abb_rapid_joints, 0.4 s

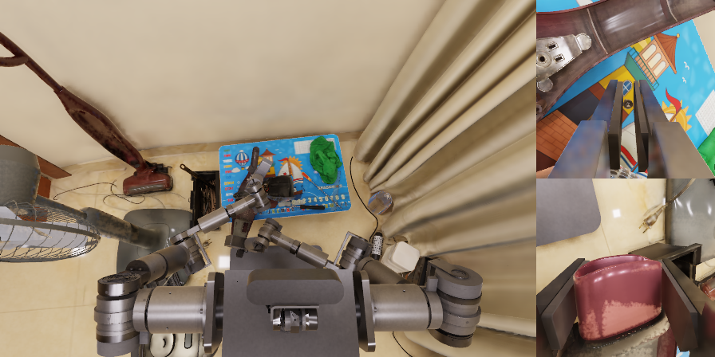R joints 123 -112 -154 -51 28 61 -110, 220 185 17, 8 40 -91, 16 90 41, 37. L joints -106 -100 152 -73 17 73 -125, 547 74 98, 52 -6 -85, 71 -52 47, 6. Camera 56 42 1448, 32 0 -95, -1 -100 0
T_ROB_R: MoveAbsJ [122.6,-111.6,-154.1,-50.5,28.3,61.2,-109.9], vmax, fine, tool0;
T_ROB_R: g_MoveTo 36.6;
T_ROB_L: MoveAbsJ [-106.3,-100.1,152.3,-73.1,17.4,72.7,-124.5], vmax, fine, tool0;
T_ROB_L: g_MoveTo 5.7;

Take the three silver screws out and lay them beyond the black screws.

T_ROB_R: g_MoveTo 33.6;
T_ROB_L: MoveAbsJ [-106.0,-98.9,151.6,-73.7,17.3,67.4,-112.6], vmax, fine, tool0;
T_ROB_L: g_MoveTo 2.5;
